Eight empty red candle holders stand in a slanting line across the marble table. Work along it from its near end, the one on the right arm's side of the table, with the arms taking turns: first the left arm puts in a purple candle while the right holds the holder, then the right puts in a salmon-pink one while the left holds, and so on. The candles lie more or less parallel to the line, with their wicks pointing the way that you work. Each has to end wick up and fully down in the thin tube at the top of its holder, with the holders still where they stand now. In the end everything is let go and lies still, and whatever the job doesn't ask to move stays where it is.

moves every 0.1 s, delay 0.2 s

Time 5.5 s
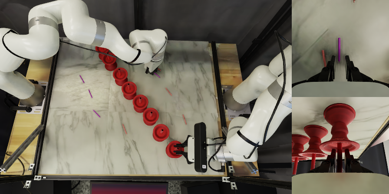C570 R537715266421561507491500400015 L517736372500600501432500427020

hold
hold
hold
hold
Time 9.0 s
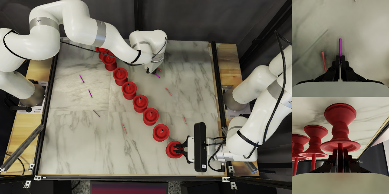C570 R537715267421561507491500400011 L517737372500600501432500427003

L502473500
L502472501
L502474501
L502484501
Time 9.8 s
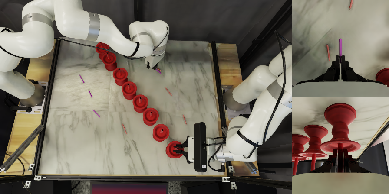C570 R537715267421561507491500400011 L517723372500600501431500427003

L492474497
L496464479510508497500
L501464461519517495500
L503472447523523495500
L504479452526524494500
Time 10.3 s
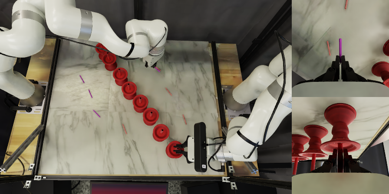C570 R537715267421561507491500400011 L515713367502599511426509433003

L505485447526524494500
L506486446525524495500
L508487444524523495500
L510487443524522495500
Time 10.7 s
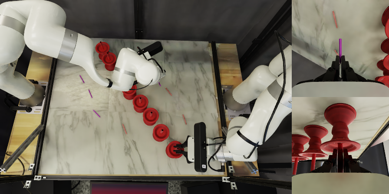C570 R537715267421561507491500400011 L518704347521587544411536472003

L510488442524522495500
L511489441524522495500
L511490441524522495500
L513491441524522495500
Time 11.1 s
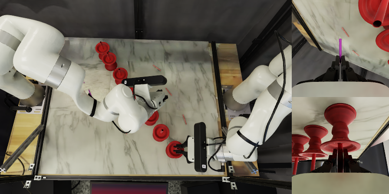C570 R537715267421561507491500400011 L522698323546564561413546518003

L513492442525522495500
L513493442525523495500
L513495444525523495500
L513495446526523494500
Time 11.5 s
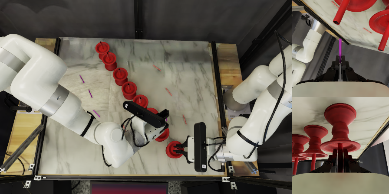C570 R537715267421561507491500400011 L528693299572535560430538561003

L511498453524521495500
L510500461521519496500
L510500468517515497500
L510503472513511497500
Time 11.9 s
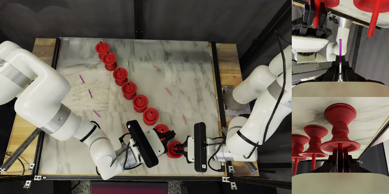C570 R537715267421561507491500400011 L533690279589511544455517588003

L511504479507506498500
L510506488502502500500
L506503494
L502501498
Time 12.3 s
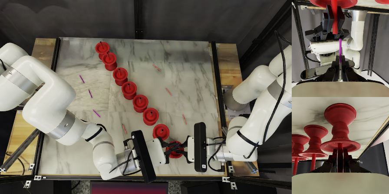C570 R537715267421561507491500400011 L537691268596500529471501596003

hold
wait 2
L501500499
L502501498
L502501499
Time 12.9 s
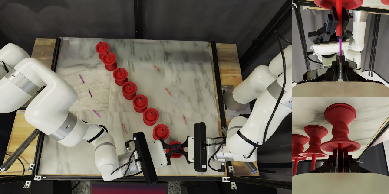C570 R537715267421561507491500400011 L539691266596500528472501596003

L501501499
L501502499
L500503500
L500503500
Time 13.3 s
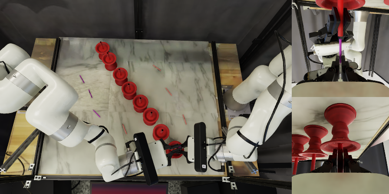C570 R537715267421561507491500400011 L539692266596500528472501596003

L500502500
L500502500
L500502500
L500502500
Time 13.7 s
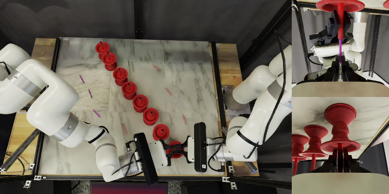C570 R537715267421561507491500400011 L539693266596500528472501596003

L500502500
L500502500
L500502500
L500502499
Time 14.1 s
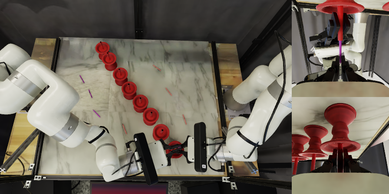C570 R537715267421561507491500400011 L539694266596500528472501596003

hold
hold
hold
hold
